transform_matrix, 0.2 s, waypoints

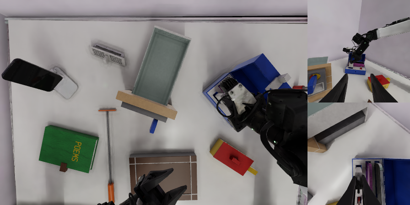R 506 -203 103, 37 32 -87, 65 -76 0, 14. L 308 -38 212, 64 -75 16, -77 -63 13, 49. Camera 537 8 599, -8 2 -100, 0 -100 -2
right matrix: 0.664 0.652 0.366 0.506 0.569 -0.758 0.318 -0.203 0.485 -0.004 -0.875 0.103; gripper: 0.014
left matrix: -0.006 -0.766 0.643 0.308 0.202 -0.631 -0.749 -0.038 0.979 0.125 0.159 0.212; gripper: 0.049

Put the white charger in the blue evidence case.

right matrix: 0.663 0.652 0.367 0.508 0.568 -0.758 0.322 -0.201 0.488 -0.005 -0.873 0.096; gripper: 0.000
left matrix: -0.001 -0.764 0.645 0.310 0.200 -0.632 -0.749 -0.039 0.980 0.128 0.153 0.210
